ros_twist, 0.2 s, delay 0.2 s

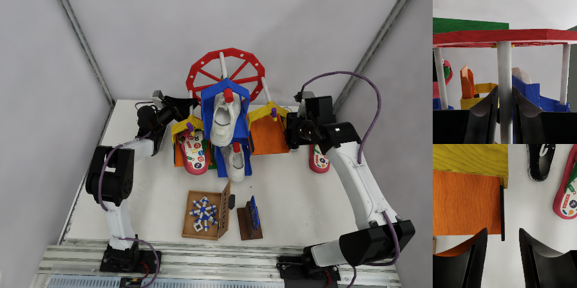R 370 -232 272, 69 8 -72, 11 -99 -1, 39. L 510 122 277, 72 -68 17, -5 20 98, 14. Camera -127 33 931, 57 0 -82, 3 -100 3

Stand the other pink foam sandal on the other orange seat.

right_twist: {linear: {x: 0.030, y: -0.096, z: -0.077}, angular: {x: -0.25, y: -0.24, z: -0.15}}
right_gripper: {position: 0.040}
left_twist: {linear: {x: 0.001, y: -0.019, z: -0.081}, angular: {x: -0.44, y: -0.04, z: 0.00}}
left_gripper: {position: 0.000}
